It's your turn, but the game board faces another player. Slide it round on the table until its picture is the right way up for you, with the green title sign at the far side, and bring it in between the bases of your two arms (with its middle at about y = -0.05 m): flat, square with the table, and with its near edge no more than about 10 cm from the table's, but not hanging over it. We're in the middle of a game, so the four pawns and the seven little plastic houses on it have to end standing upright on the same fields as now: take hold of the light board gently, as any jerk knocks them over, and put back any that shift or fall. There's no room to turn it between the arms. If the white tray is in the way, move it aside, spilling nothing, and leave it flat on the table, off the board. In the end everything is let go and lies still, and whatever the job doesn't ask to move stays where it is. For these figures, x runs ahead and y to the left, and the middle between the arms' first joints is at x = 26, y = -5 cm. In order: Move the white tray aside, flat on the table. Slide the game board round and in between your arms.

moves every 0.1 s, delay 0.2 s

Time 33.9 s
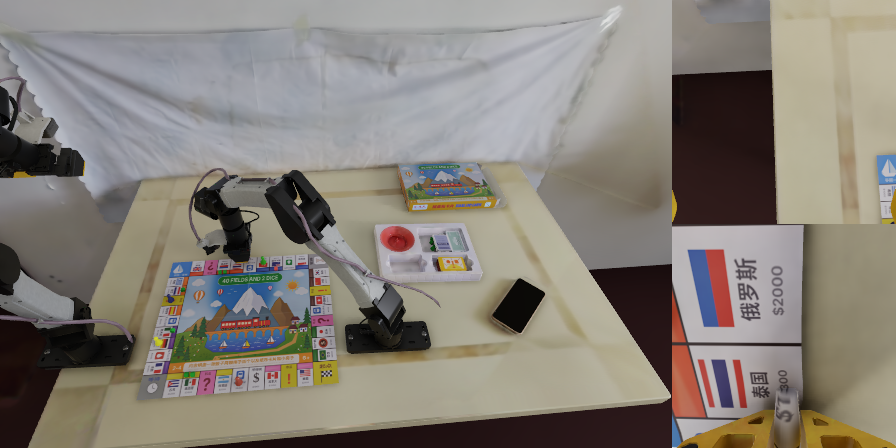C545 R434713426504600499490501600009 L342634425496586551600502506094

R499488488
R499489488
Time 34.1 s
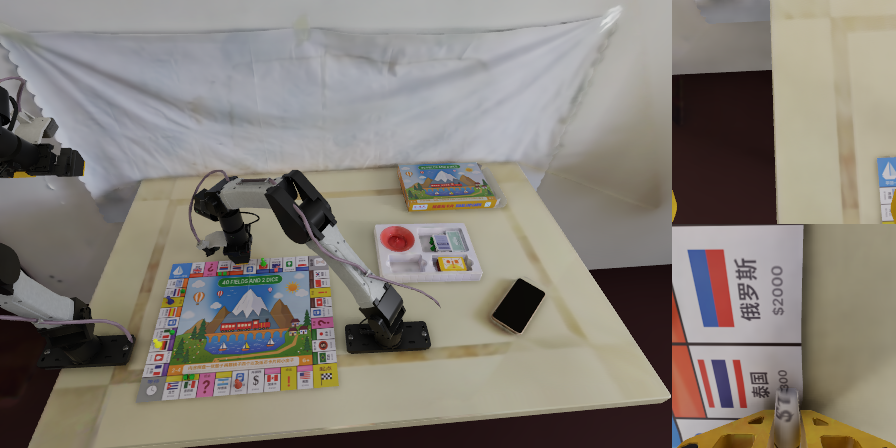C545 R435713424504600499491501600009 L342634425496586551600502506094

R499489488
R498489490
